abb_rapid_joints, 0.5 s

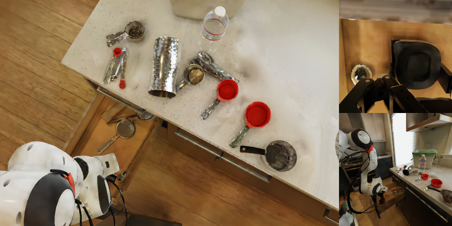R joints 16 44 -9 -151 -21 197 41, 336 61 -289, 0 -1 -100, 21 98 -1, 54. Camera 384 -175 884, 19 4 -98, 23 -97 1
MoveAbsJ [16.0,44.2,-8.8,-150.8,-20.6,196.9,41.3], vmax, fine, tool0;
g_MoveTo 54.4;

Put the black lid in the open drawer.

MoveAbsJ [16.0,44.3,-8.9,-150.8,-20.6,196.9,41.4], vmax, fine, tool0;
g_MoveTo 71.6;
